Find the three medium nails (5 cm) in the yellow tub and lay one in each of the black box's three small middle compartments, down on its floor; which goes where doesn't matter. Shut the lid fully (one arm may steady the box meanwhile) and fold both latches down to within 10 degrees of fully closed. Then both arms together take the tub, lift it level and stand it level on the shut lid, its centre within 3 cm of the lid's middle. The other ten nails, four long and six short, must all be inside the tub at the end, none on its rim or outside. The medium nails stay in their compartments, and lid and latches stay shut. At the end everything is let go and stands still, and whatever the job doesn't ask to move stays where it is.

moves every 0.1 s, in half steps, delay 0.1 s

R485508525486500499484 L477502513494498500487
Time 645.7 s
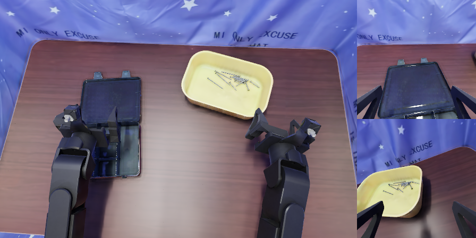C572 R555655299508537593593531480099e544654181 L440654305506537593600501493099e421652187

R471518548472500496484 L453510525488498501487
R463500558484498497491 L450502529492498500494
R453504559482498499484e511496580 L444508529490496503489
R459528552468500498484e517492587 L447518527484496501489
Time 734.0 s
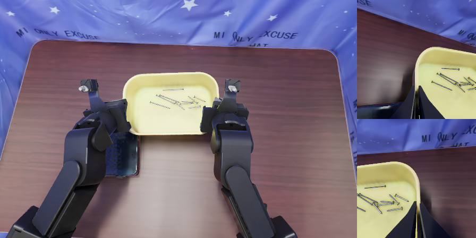C572 R515654309491560579599513501004e556650208 L455654307522561576594466500005e404645211

R461510478498492500500 L458498466502492500500
R463506480498494500500 L462496470502492500500
R453504479500492500500 L454494463502490498500
R436506472498488500500 L435496450502486498500
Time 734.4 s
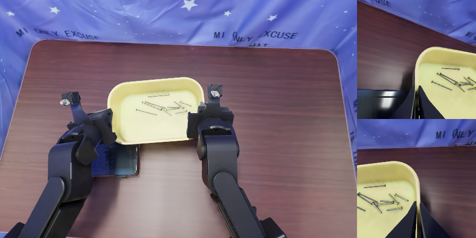C572 R506654306486560579599513508004e552650207 L446653300517561578594466506005e400644201

R436510470498488500500 L435500448500486500500
R440508473498490500500 L439498449502486500500
R440510473498490500500e486500505 L439496451502488498500
R438508475498490500500e486498509 L437498450500488498500
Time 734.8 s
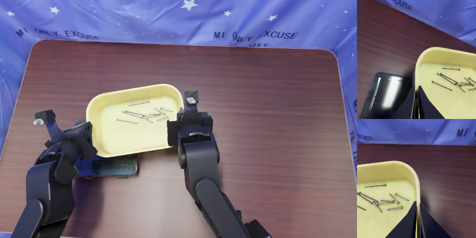C572 R491654301478560577598514517004e547651208 L432654290509560579593466515005e394641187

R435504480500488498500 L439496449500486500500
R437500486500488498500 L439494451500486500500
R437502484500488498500 L441496453502488500500
R443504485500490498500 L447498455502488500500
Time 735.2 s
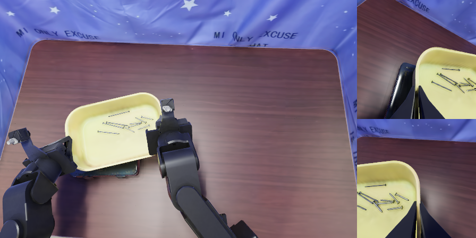C572 R480655297472561574596514524004e544651209 L422654282503561580591466522005e390638177

R451506487500492500500e493494522 L456500460500490500500
R470506494500494500500e503494524 L473498476
R478508499502494496500 L483506481502498500500
R488512499 L489514483500498498500
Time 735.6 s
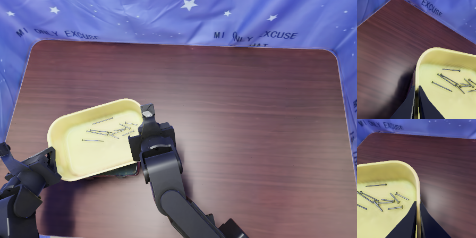C572 R472655295468560573595515529004e541650211 L414654277499559580590466526005e389635169

R484522495500496496500 L487522477498496498500
R486520497e507496516 L491518482498496498500
R492518496e511494517 L491520482498496496500
R496510500 L501514488
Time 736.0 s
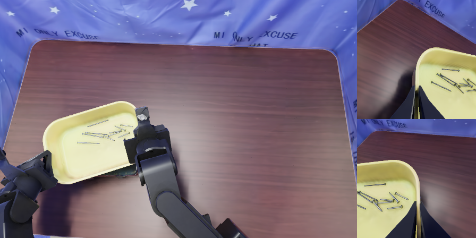C572 R468658294467560573594515530004e541650212 L411656275497559580590467528005e388634166

R502512502 L505518488
R506518504 L510520491
R506522502 L511524489
R508520502e519496513 L513526489496500494500
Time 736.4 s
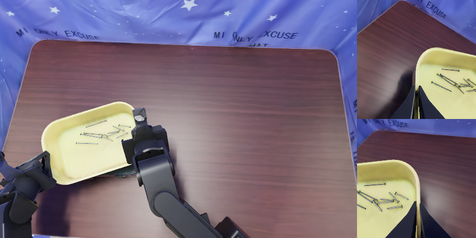C572 R468659294466560573594515531004e541650214 L410657275496559581590467528005e388633165

R508516500e521494517 L513522489496500494500
R508510504 L515516489496500494500
R508510502 L513514489
R508510502 L516514491
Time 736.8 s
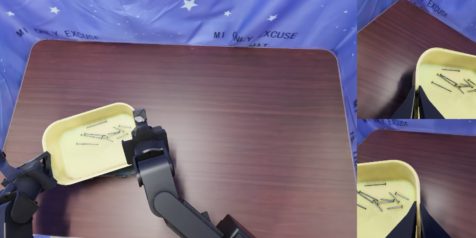C572 R468659294466560573594515531004e543649215 L410658275496559581590467529005e389634165

R508510502 L516514491
R508510502 L516514491
R508510502 L514512491
R506510500 L508510492
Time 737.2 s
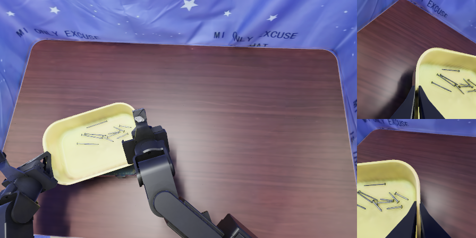C572 R468659294467560573594515531004e543649215 L411658275496559581590466529005e389634165

R506510500 L508510492
R506510500 L506510492
R506510500 L506510494
R506510500498500498529 L506510494498502498527
R506510500498500498529 L506510494498502498527
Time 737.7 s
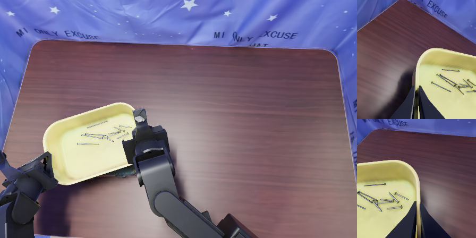C572 R469660294467560573594514531014e543649216 L412659274497560580589465529015e390634164

R500502500500500500518 L498502498500500502517
R494494500 L496492506
R499472486e511496509 L496470492
R506452474e517496509 L493446478502500504500
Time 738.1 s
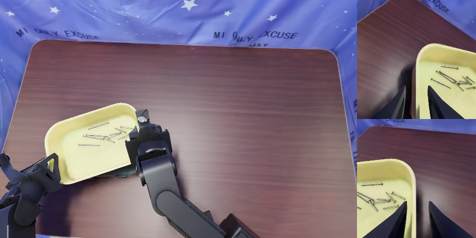C572 R470662293469563571595513529031e545649216 L412660273498562579589465530031e390633163

R508420473506496502500 L496418470504500504500
R513400481508500504500 L497402474506500506500
R502422492508498506500 L497426490508502506500
R496456500508498506500 L500460502508504504500
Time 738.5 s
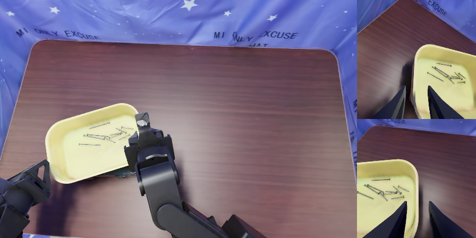C572 R472649288468562572594513530031e546648217 L413647267497561579589465530031e388631161

R500486502 L494488500
R500492500 L492492500
R500492500 L492492500
R500492500 L492492500
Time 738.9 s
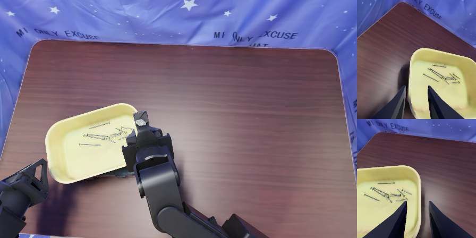C572 R471648288468561572594514531031e546648218 L412646267497560580589466529031e387631161

R500496502 L494496500
R500496502 L498498500
L498496500
hold
hold
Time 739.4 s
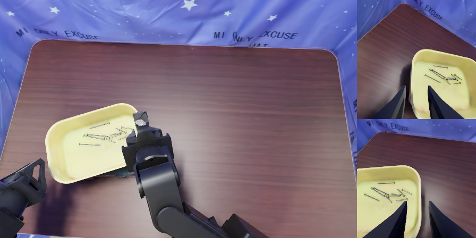C572 R471648288468561572594514531031e546648218 L411646267496560580590467529031e387630161

hold
hold
hold
hold
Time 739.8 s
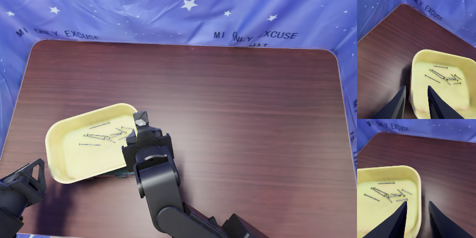C572 R471648288468561572594514531031e546648218 L411646267496560580590467529031e386630161

hold
hold
hold
hold
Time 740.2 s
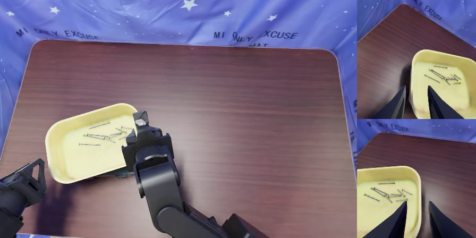C572 R471648288468561572594514531031e546648218 L412646267496560580590467529031e386630161

hold
hold
hold
hold
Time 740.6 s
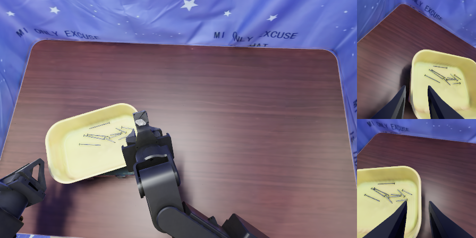C572 R471648288468561572594514531031e546648218 L412646267496560580590467529031e386630161

done
